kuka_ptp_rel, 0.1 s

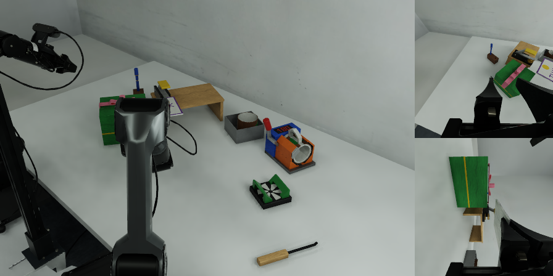R joints 42 118 -52 -15 -61 -83, 339 97 143, 55 84 -2, 1 2 100, 4. L joints 13 43 -42 3 39 -4, 246 359 257, 78 21 -59, 25 -97 -2, 49. Camera -274 -748 738, 60 59 -54, 70 -71 -1

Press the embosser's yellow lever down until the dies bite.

R: PTP_REL {A1 2.60, A2 -0.18, A3 0.35, A4 3.87, A5 0.07, A6 -2.06}
R: GRIP(0.0)
L: PTP_REL {A1 -0.07, A2 -0.01, A3 0.02, A4 0.10, A5 -0.01, A6 -0.12}
L: GRIP(50.3)
